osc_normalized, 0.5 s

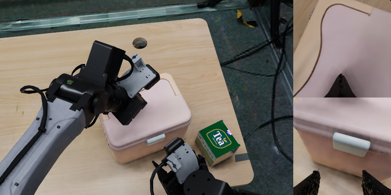R 267 -22 129, 77 43 -46, 51 -86 5, 51. L 400 23 172, 30 -50 -81, -85 -53 1, 0. Camera 56 51 802, 49 -7 -87, -14 -99 0

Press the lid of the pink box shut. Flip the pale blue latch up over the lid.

[0.128, 0.045, -0.006, 0.014, -0.020, 0.011, 0.29, -0.004, -0.001, -0.035, -0.002, 0.005, 0.001, 1.00]
